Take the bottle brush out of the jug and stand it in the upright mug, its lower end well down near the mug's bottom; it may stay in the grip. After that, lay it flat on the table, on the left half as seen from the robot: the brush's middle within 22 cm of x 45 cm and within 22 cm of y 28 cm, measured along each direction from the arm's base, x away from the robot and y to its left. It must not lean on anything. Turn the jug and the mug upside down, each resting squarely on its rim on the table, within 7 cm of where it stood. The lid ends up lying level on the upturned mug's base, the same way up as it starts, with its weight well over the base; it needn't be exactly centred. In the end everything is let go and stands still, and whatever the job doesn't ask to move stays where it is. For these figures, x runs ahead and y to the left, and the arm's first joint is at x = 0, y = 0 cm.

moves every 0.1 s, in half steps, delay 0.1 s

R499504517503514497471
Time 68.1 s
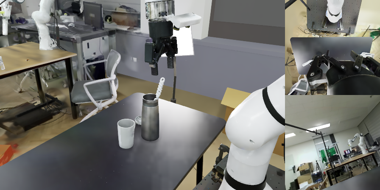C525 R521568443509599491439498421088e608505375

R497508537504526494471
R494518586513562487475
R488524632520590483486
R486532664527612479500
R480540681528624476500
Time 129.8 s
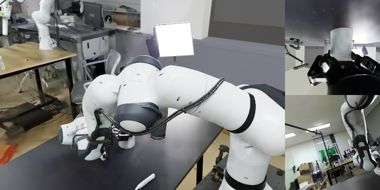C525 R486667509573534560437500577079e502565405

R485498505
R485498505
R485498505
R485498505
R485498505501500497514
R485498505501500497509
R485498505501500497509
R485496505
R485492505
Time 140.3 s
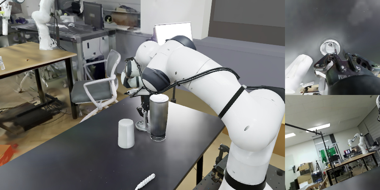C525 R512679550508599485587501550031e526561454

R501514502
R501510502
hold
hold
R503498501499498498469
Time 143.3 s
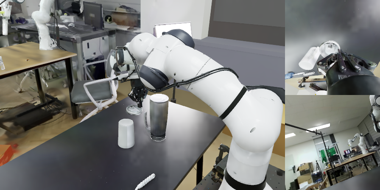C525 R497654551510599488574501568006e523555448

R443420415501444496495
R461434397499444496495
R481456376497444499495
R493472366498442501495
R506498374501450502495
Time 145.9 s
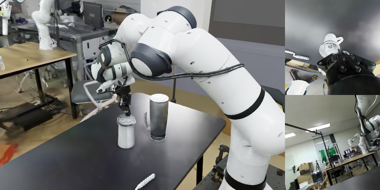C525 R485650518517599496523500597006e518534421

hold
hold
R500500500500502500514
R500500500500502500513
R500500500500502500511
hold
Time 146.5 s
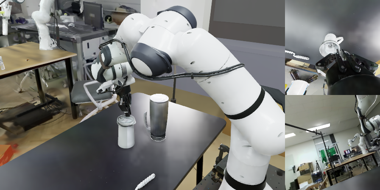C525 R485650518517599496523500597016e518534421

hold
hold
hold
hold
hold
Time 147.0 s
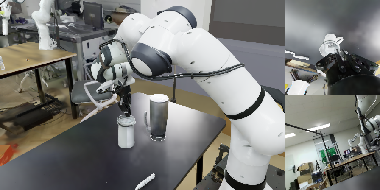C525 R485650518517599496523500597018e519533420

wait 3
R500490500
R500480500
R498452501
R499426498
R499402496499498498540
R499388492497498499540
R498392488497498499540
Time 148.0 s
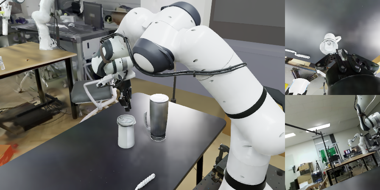C525 R485643519516599497524499597021e520531420

R500402487497500497540
R501428489497500497540
R501448489496500495538
R501470491498500494528
R502484493498500494518
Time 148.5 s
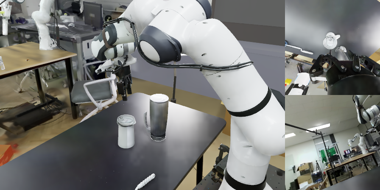C525 R485626519514599496524500597075e526524418

R502490493498498494508
R500492494498498494500
R500492494
R500492494
R499492496
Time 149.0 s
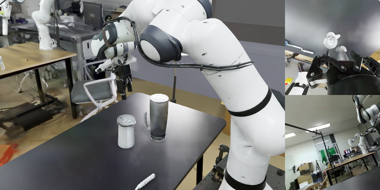C525 R485625518515599496523501597088e526524418

R500494500
hold
R501500504
R501504504
R501504504
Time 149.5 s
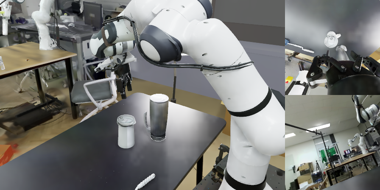C525 R485624517516599495523501597088e526524417

R501504504
R499504503
hold
hold
hold
hold
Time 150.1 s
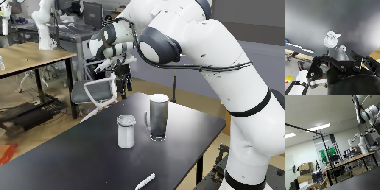C525 R485625518517598496523500597088e525524417

hold
hold
hold
hold
hold
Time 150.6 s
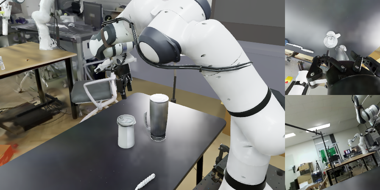C525 R485625518517598496523500597088e525524417

hold
hold
hold
hold
hold
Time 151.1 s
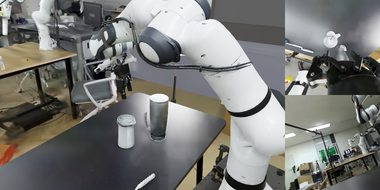C525 R485625518517598496523500597088e525524417

done
